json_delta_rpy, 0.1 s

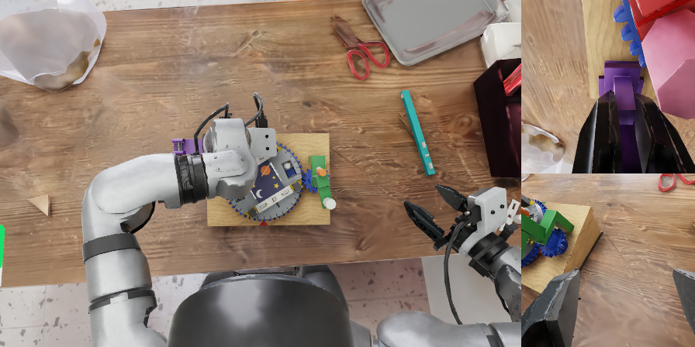R 199 -268 142, 76 46 -45, 39 -89 -25, 65. L 321 77 94, 26 19 -95, -96 1 -27, 12. Camera 106 9 737, 24 -1 -97, -5 -100 0

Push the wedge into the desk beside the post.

{"right": {"grip": 0.83}, "left": {"position": {"x": 0.0, "y": -0.4, "z": -0.2}, "rotation": {"roll": 0.0, "pitch": 0.0, "yaw": -0.2}, "grip": 0.32}}
